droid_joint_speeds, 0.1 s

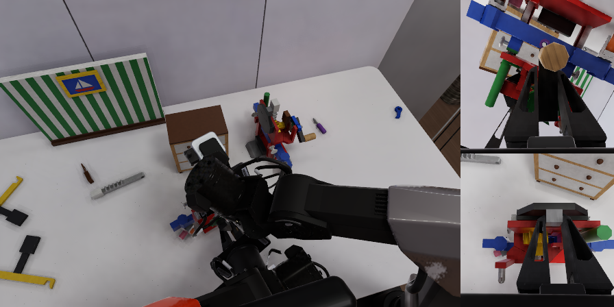R joints 57 109 -86 23 -29 26, 319 1 157, 72 24 -65, 31 -95 -1, 14. L joints -78 123 -82 30 66 81, 244 -18 81, 89 10 -44, -31 85 -42, 15. Camera 58 25 663, 51 -13 -85, -26 -97 0

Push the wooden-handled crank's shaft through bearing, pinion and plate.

[0.02, 0.01, -0.03, 0.02, -0.01, 0.00, 1.00, 0.05, -0.02, 0.07, -0.15, -0.02, 0.13, 1.00]
